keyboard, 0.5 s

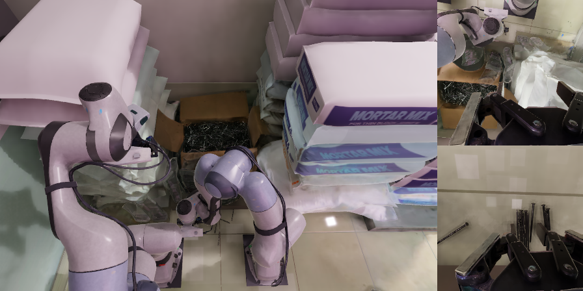R -142 1366 338, -1 100 3, -100 -1 -9, 41. L -269 700 401, -1 100 8, -98 0 -19, 88. Camera 1379, 1 84 54, 100 -2 0

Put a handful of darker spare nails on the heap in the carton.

-
